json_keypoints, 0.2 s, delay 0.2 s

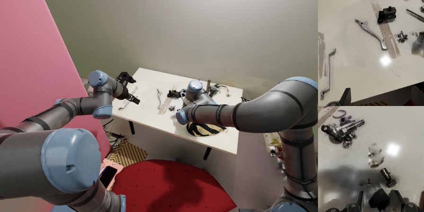R 626 -99 15, 14 7 -99, 39 -92 -1, 46. L 572 222 223, 45 -32 -84, -57 -82 0, 87. Camera -103 42 911, 67 3 -74, 3 -100 -2
{"right": {"points": [609.0, -107.2, 133.6, 613.7, -68.8, 15.3, 639.1, -129.7, 15.0]}, "left": {"points": [518.7, 259.3, 323.0, 541.7, 177.5, 222.7, 603.2, 265.5, 222.5]}}

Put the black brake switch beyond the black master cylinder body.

{"right": {"points": [608.7, -108.0, 130.6, 612.9, -70.0, 12.1, 638.3, -131.0, 11.9]}, "left": {"points": [518.7, 259.3, 323.0, 541.7, 177.4, 222.7, 603.3, 265.6, 222.5]}}
